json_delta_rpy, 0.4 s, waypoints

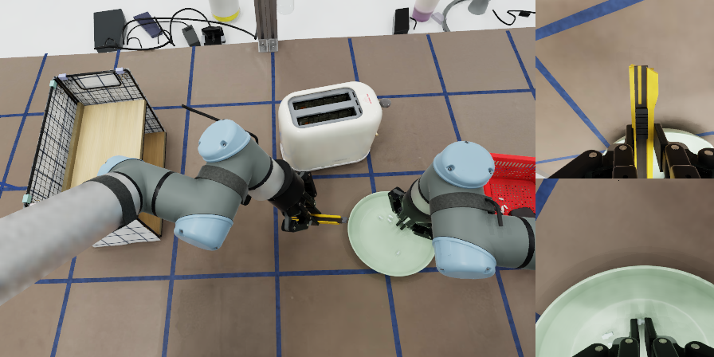R 415 -293 18, 1 0 -100, -83 -56 -1, 9. L 415 -85 85, -16 -48 -87, 95 -31 0, 20. Camera 173 -23 799, 43 4 -90, -2 -100 -6

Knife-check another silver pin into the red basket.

{"right": {"position": {"x": -5.6, "y": 25.3, "z": 32.2}, "rotation": {"roll": 0.0, "pitch": 0.0, "yaw": 6.7}, "grip": 0.00}, "left": {"position": {"x": 0.2, "y": -0.1, "z": 0.0}, "grip": 0.00}}
